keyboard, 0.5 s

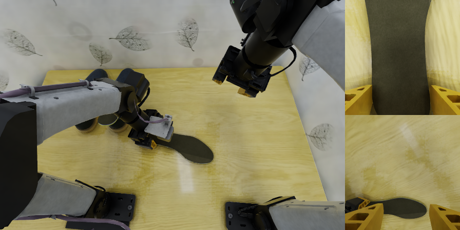R 135 363 244, -6 98 19, 88 14 -45, 46. L -74 547 169, 41 90 -18, -33 -4 -94, 54. Camera 562, -4 91 41, 100 4 0

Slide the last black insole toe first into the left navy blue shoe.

L> a56 r81 s42 q24 j5 x13
